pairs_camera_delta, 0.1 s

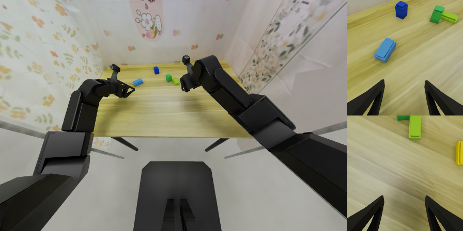R 75 -149 503, -22 13 97, 87 -43 25, 60. L -251 -158 547, 42 -27 87, 85 46 -27, 60. Base. Camera 466, 0 -50 -86

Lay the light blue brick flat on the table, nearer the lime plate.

R: position x=+0 y=+0 z=+0 rotation rx=-0.1 ry=-0.1 rz=+0.1 grip=-1 | L: position x=+0 y=+0 z=+0 rotation rx=+0.1 ry=+0.0 rz=-0.1 grip=-1 | base forward=+10 left=-2 turn_left=+0.0
